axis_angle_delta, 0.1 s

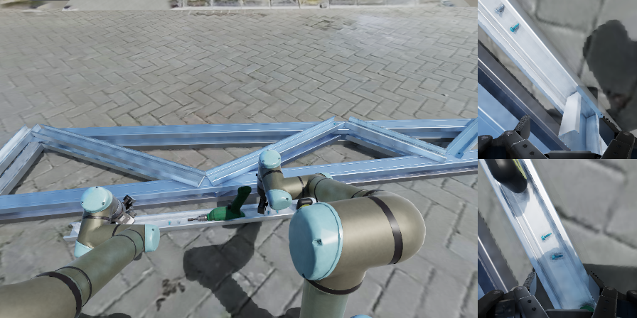R 511 -107 75, 8 -2 -100, -92 37 -8, 70. L 444 468 122, 39 18 -91, -78 58 -22, 87. Camera -112 15 985, 71 -1 -71, -3 -100 -1

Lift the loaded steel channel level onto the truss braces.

right position: -0.2 0.6 0.3; rotation: -0.03 -0.05 1.00 22.9; gripper: 8.8
left position: 1.1 -2.9 -2.5; rotation: -0.43 0.28 0.86 26.2; gripper: 8.8
